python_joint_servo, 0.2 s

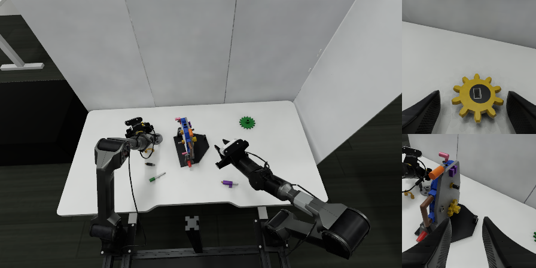R joints 39 64 -27 24 -13 -32, 280 -114 239, 79 52 -33, 58 -80 13, 33. L joints -12 131 -70 -55 -38 31, 538 302 28, 80 34 -50, 38 -92 -2, 71. Camera -154 -43 970, 56 1 -83, -2 -100 -2
right.servo_j([0.684, 1.125, -0.470, 0.421, -0.220, -0.556])
right.gripper.move(0.033)
left.servo_j([-0.212, 2.290, -1.222, -0.965, -0.656, 0.533])
left.gripper.move(0.071)

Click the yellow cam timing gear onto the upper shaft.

left.servo_j([-0.199, 2.315, -1.269, -0.956, -0.622, 0.532])
left.gripper.move(0.072)
